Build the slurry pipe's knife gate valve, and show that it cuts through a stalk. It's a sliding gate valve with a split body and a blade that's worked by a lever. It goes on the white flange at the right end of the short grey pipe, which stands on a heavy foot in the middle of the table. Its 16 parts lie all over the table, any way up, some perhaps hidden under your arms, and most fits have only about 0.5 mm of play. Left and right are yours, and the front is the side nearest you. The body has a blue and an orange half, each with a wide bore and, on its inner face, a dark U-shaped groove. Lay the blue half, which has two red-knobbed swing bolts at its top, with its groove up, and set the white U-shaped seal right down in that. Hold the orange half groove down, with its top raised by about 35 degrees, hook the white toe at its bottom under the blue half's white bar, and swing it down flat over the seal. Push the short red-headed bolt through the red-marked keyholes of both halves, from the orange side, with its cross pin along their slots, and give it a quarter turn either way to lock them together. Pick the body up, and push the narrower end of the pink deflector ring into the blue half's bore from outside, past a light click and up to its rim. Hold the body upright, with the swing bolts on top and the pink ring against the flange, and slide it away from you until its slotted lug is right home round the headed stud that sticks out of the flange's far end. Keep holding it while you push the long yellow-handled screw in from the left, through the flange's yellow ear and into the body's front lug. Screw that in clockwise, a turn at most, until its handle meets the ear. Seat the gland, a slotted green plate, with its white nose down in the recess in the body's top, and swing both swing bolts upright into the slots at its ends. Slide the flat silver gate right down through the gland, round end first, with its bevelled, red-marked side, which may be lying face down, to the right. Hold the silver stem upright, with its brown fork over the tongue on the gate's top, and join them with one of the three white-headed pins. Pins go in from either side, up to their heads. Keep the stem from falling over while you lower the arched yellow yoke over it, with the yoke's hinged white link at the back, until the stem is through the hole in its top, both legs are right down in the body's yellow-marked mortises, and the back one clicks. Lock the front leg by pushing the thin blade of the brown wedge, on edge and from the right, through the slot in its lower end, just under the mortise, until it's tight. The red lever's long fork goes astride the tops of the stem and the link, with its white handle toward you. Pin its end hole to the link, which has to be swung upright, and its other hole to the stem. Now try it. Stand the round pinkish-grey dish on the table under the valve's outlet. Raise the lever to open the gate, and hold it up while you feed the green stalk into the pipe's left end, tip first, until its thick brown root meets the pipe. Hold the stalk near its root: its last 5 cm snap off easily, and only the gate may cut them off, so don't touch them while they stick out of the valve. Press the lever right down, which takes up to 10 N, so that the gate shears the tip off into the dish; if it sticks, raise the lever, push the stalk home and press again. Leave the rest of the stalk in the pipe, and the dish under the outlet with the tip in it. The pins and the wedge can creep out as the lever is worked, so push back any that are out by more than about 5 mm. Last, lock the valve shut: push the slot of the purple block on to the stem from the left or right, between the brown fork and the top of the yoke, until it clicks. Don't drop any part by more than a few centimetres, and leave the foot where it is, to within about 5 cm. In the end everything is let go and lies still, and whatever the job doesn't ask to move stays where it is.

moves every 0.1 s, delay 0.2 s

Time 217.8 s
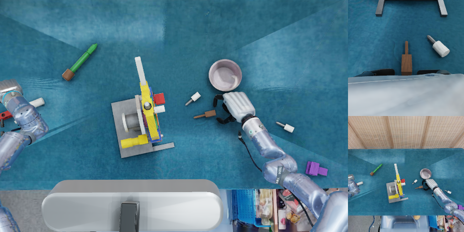C580 R537782303430569484477500597036e593695227 L375775308509597478446523581035e403678245

R496503500
R495505499
R495505500
R497502501
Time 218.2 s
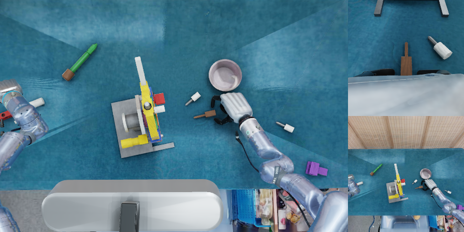C580 R536784303430569484477500597036e592696227 L375775308509597478446523581035e403678245

R499500501500501500461
R501499501500501500461
R499499499499501501489
R499499500499500501489
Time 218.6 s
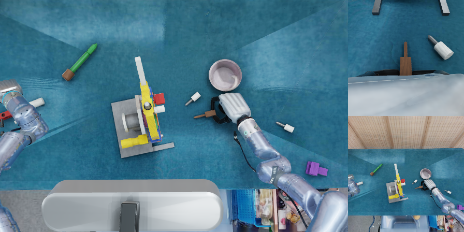C580 R535785303430570484478500598017e591697227 L375775308509597478446523581035e403678245

R499499500500500500489
hold
hold
hold
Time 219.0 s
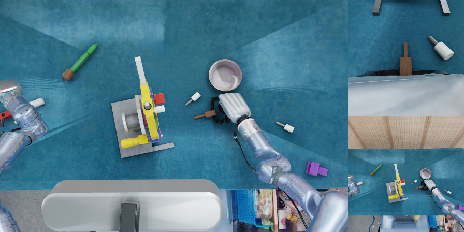C580 R535785303430570484478500598017e591698227 L375775308509597478446523581035e403678245

hold
hold
R500495500
R500489500
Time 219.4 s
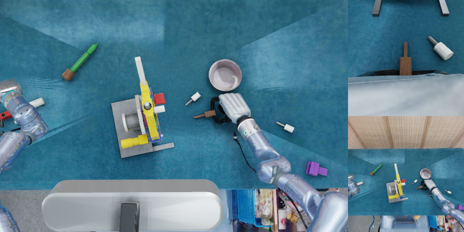C580 R535785303430569484478500598017e592697227 L375775308509597478446523581035e403678245

R501485501
R501485501
R496485496500500503490
R492483491500500504490
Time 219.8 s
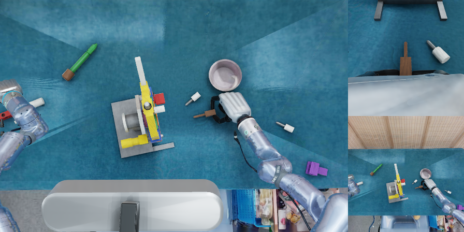C580 R535781303430569484478500598017e594695226 L375775308509597478446523581035e403678245

R480472481500501507490
R469461473499503510490
R462457468497502511490
R462456469496501509490
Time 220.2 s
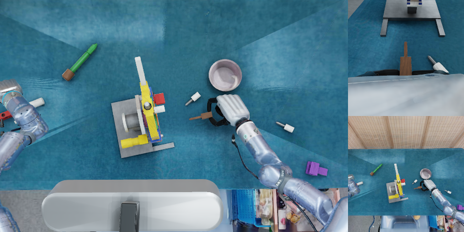C580 R529771298425564485479499598017e597690225 L375775308509597478446523581035e403678245

R467462474497500506490
R471468477498499503490
R481480485
R487488490
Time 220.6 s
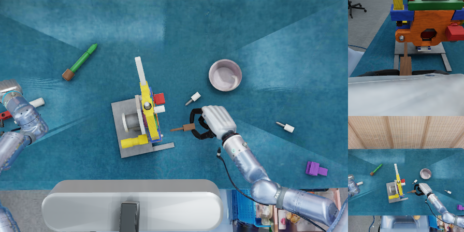C580 R514755286418554483481501598017e599682228 L375775308509597478446523581035e403678245

R496496496
R499499499
hold
R502501500
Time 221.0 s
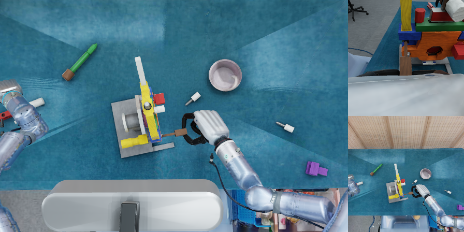C580 R509750282417554482480501598017e598679232 L375775308509597478446523581035e403678245

R502501500
R502501500
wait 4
R500500500
R499500501
R496500500
R494500500
R493500498
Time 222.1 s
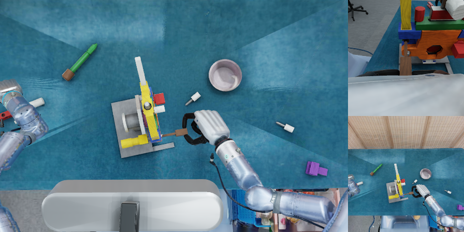C580 R510751283418554483480501598017e598679232 L375775308509597478446523581035e403678245

R493500498
R492499498
R492499498
R492499498
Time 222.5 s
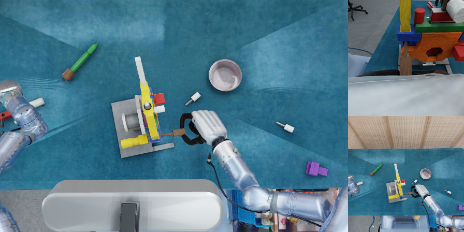C580 R508751282418554483480501598017e596680233 L375775308509597478446523581035e403678245

R492500498
R492500498
R492500498
R493499498
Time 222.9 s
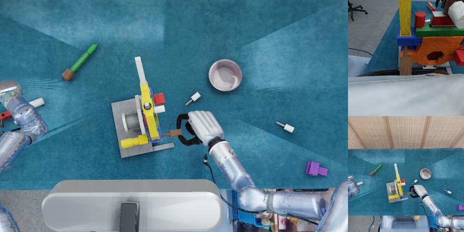C580 R505750282418554483480501598017e595681235 L375775308509597478446523581035e403678245

R493499498
R492499498
R492500498
R494500498
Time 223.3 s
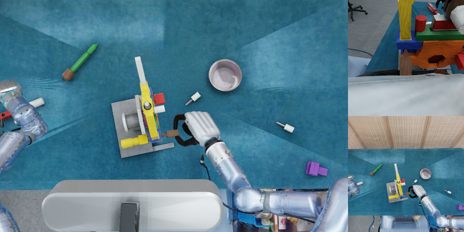C580 R503750281418554483481501598017e593682236 L375775308509597478446523581035e403678245

R496500498
R496499498
R495499498
R495499498
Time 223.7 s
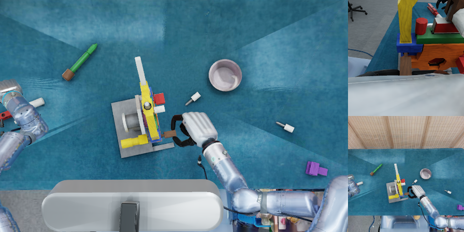C580 R501750281418555483481501598017e592683237 L375775308509597478446523581036e403678245

R495499498
R496499498
R495499498
R496500498
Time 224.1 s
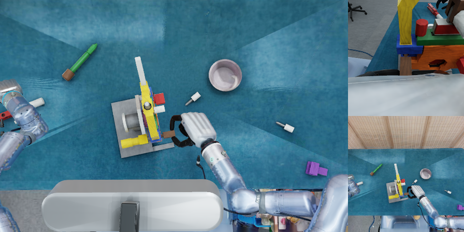C580 R501750281418555483481501598017e591683237 L375775308509597478446523581036e403678245

R496500498
R496499498
R497499498
R497499498
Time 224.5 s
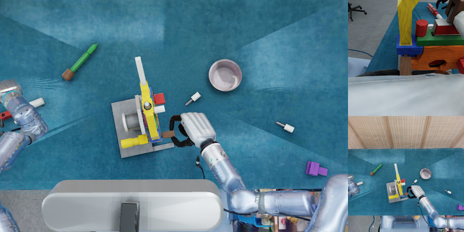C580 R500750281418555484481501598017e591683238 L375775308509597478446523581036e403678245

R497500498
R496500498
R497499498
R500500500500500500490
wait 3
R500500500500500500531
R500500500500500500531
R500500500500500500519
R500500500500500500505
hold
hold
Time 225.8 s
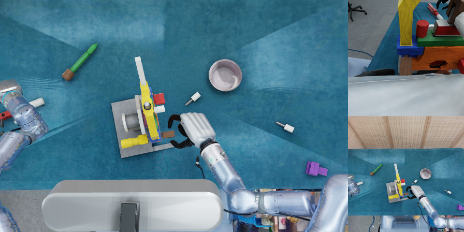C580 R500750281418555483481501598036e591683237 L375775308509597478446523581036e403678245

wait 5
R508495502
R515490503
R519488505
R518487505
R520492504501503499500
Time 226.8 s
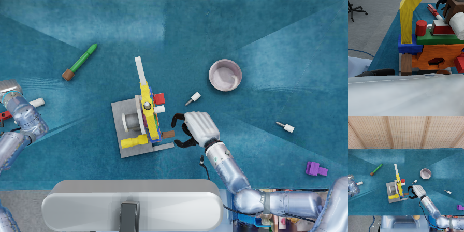C580 R504748281418555483481501598036e594680236 L375775308509597478446523581036e403678245

R523498504503507498500
R539504503504513498500
R556508504505518498500
R564514503504518499500
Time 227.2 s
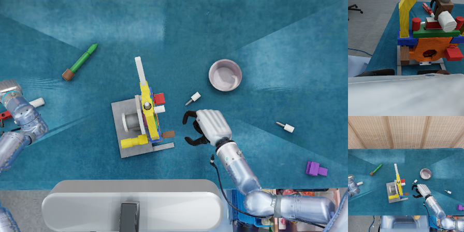C580 R513745283418556490487498599036e598677231 L375775308509597478446523581036e403678245

R562516502504515500500
R564519502502512499500
R565519502501511500500
R566518504501509499500
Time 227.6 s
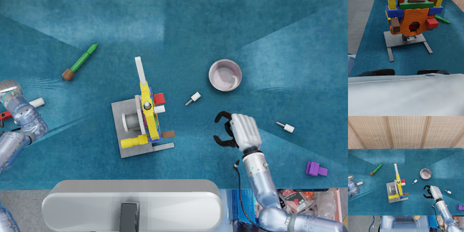C580 R536750284418555512510492599036e606680216 L375775308509597478446523581036e403678245

R567517505500508499500
R566517506499507498500
R566519505497507498500
R563523503497508498500
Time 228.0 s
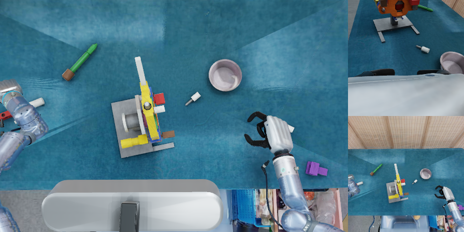C580 R561756286418553523522492597036e610678205 L375775308509597478446523581036e403678245

R563527502497509497500
R558533499496509498500e497512502
R556537498496510498500e494517505
R547535496496508498500
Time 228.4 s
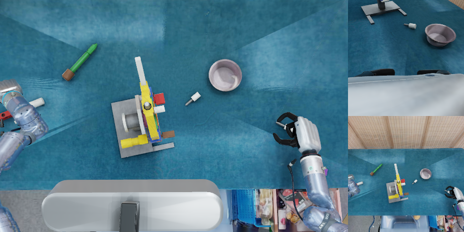C580 R585765288422554530533496594036e610679203 L375775308509597478446523581036e403678245

R539531496497507499500
R527521498498505498500
R517514498499503498500
R507506500
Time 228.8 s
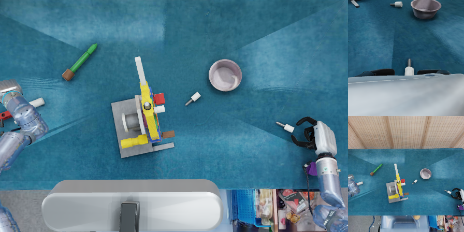C580 R602778287426556536544500590036e608686204 L375775308509597478446523581036e403678245

R504502499
hold
hold
hold
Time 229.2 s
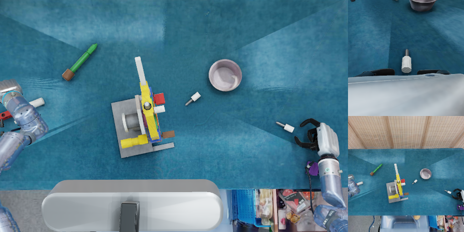C580 R605780287427557537545500589036e607688205 L375775308509597478446523581036e403678245

hold
R497503503
R492506505
R493505504
R494505504
R495505504
R492505505
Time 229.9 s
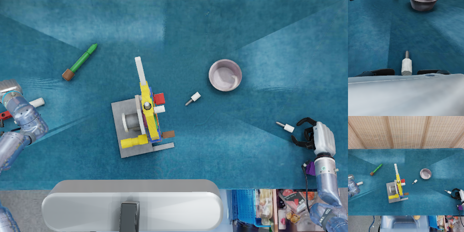C580 R603782288427557537545500589036e606690205 L375775308509597478446523581036e403678245

R496503503
R497503503
R497504503
R495504504
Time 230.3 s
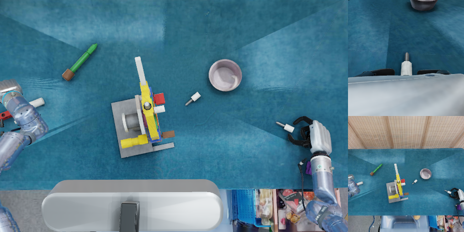C580 R601783289427557537545500589036e605692206 L375775308509597478446523581036e403678245

R495504504
R497503503500500500461
R499501501500500501461
R500500500500500500489
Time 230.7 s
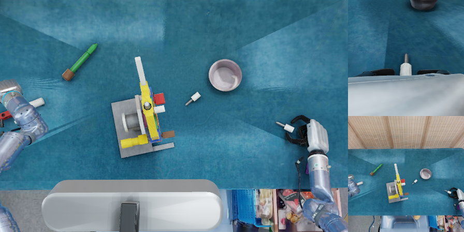C580 R599785290427557537545500589027e604693207 L375775308509597478446523581036e403678245

R500501500500500500489
R500500500500501500489
hold
hold
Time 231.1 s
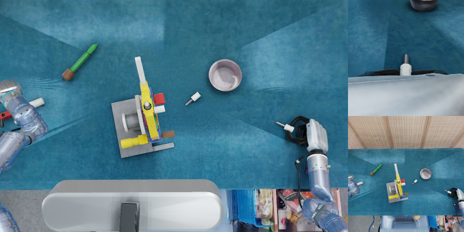C580 R599785290427557537545500589017e604693207 L375775308509597478446523581036e403678245

hold
hold
L501507499
L502513498
L503511498
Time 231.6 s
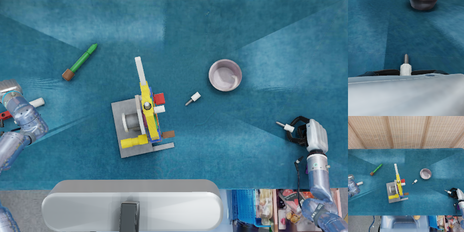C580 R599785290427557538546500589017e604693207 L375775308508597478446523581036e403679245

L503510498500501499500
L501510498
L502512496
L501508498
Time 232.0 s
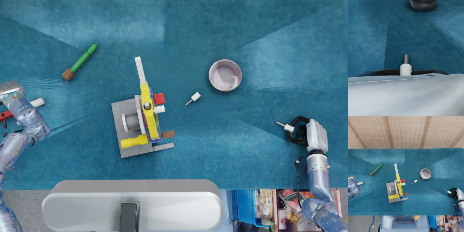C580 R599785290427557538546500589017e604693207 L375779308509597478447523581036e404681245

L501507498
L501507498
L502508498
L502508498
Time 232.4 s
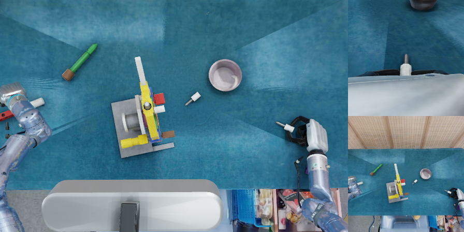C580 R599785290427557538546500589017e604693207 L376782307509597478447523582036e405684245

L502507498
L502505499500500499461
L500502499500500499461
L500501499500500500487
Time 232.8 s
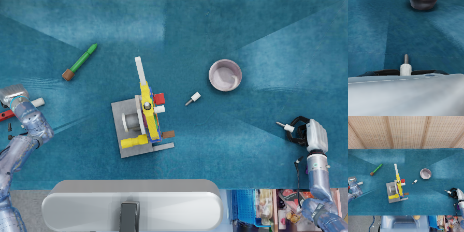C580 R599785290427557538546500589017e604693207 L376785307509597478447523582027e406686245

L501501499500500500487
L501501499500500500487
hold
hold
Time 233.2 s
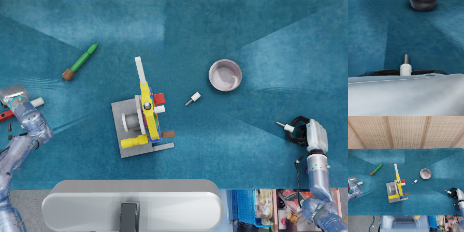C580 R599785290427557538546500589017e604693207 L376785307510597479447523582018e406685244

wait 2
R500495500 L500495500
R500489500 L500490500
R501485501 L498485501
R501485501 L497483501
R493486503499498501490 L502482502502501499490
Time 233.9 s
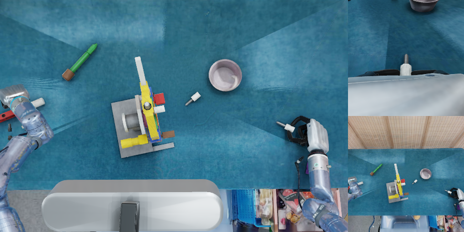C580 R599782290427557537546500589017e605691206 L377783306510597478448524582018e405684244

R485486506499497501490 L505480504503504498490
R467475514498494502490 L512464506505509496490
R453465519497491504490 L519450508507513494490
R445457523498489505490 L521442510507515493490
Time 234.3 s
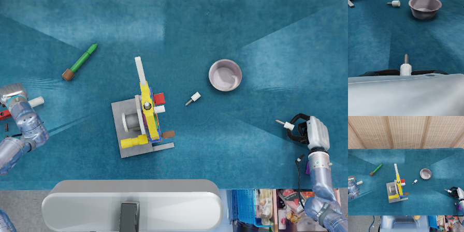C580 R595777291426558534543502590017e607685207 L380776306512597480452524584018e399676242

R446459521497490504490 L522442510507516492490e473461472
R446460520497490504490 L524442511507517490490e477463469
R446460520497490504490 L525443510507518489490
R447461519497490503490 L525447510506519488490
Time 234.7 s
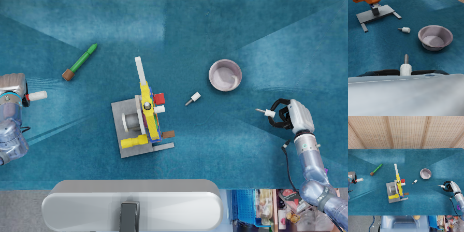C580 R574761300419555522531508595017e607671217 L390755309519597484475520595018e389659234

R447461519497489503490 L526451510505520487490
R448461519497489503490 L523459508505517487490
R449461520497490503490 L522463509506515487490e536451516
R449461520497490503490 L524462507507517487490
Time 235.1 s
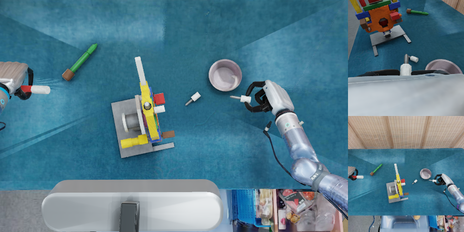C580 R553745308414551507516514598017e601657229 L400736312530594483505516599018e388642227

R450462520498490503490 L527457505509521487490
R451461521498490503490 L531456499513522487490
R450461521498490503490 L533458495515519486490
R450460522498490502490 L534456494517515484490
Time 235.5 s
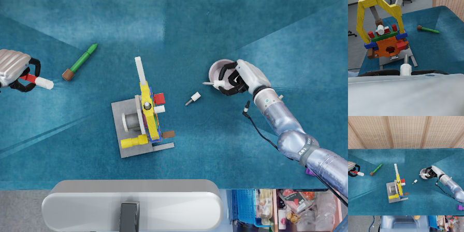C580 R531730315412546493502519598017e590645239 L410722314545588484531502595018e395631230

R451460522498490502490 L536454494519513483490
R457466520499492502490 L540454490519511483490
R463472516499493502490 L542456489519510483490
R476482511499495502490 L546458487519509482490
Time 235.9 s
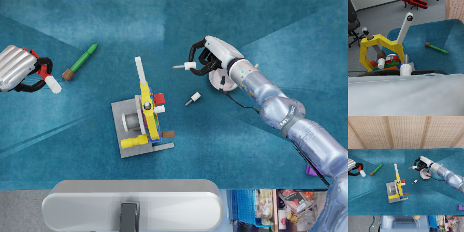C580 R511714323412542479487521597017e577637245 L425705311560580493548472583018e390634225

R485488508499497501490 L547462485519507482490e486521491
R494495504 L550469482517506482490e486527494
R498498502 L551474481516505483490
R502501501 L554484479514504483490
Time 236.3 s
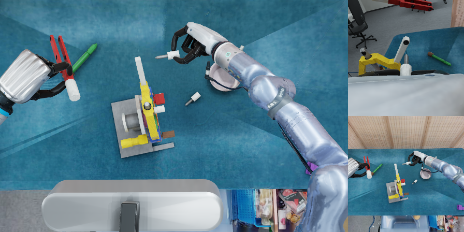C580 R501707327412540472480523595017e570637248 L444690305576565505547440565018e385641222

L556490478512503483490
L556501477508502485490
L555507477506501485490
L547511479504500487490e512567506
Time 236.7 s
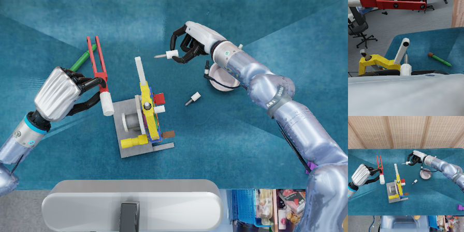C580 R501707327413540472480523595017e569637249 L465686297588546513535420549018e383658225

L541511481503501489490e516560502
L526507488503500493490
L516504493502500496490
L506501498
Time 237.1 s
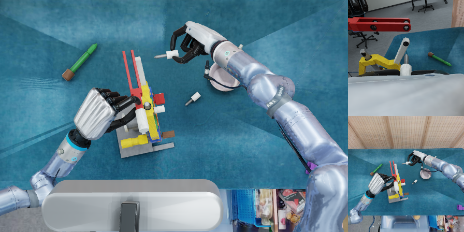C580 R501707327413540472480523595017e569637249 L483691289594531515522413544018e387681228

L503500499
hold
hold
hold
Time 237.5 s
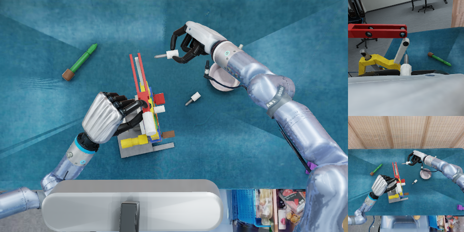C580 R501707327413540472480523595017e569637249 L486692288595529515520412543018e390686228

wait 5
L500502500
L500505500501501499490
L500507500
L500508500502501499490
L500505500
L500502500
